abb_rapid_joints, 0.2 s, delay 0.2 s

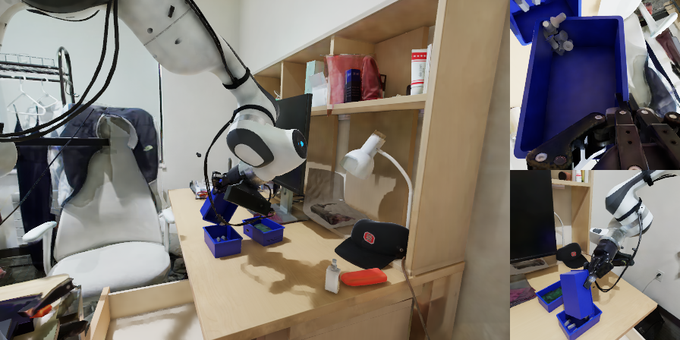R joints -41 28 36 -114 45 107 -100, 542 132 195, -16 86 -48, -89 9 46, 4. Camera 191 -551 390, 58 80 -16, 81 -59 2
MoveAbsJ [-41.0,27.5,36.0,-113.7,45.2,107.5,-99.5], vmax, fine, tool0;
g_MoveTo 3.9;

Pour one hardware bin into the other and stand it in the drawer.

MoveAbsJ [-47.9,38.8,36.0,-110.7,49.7,98.6,-111.4], vmax, fine, tool0;
g_MoveTo 0.0;
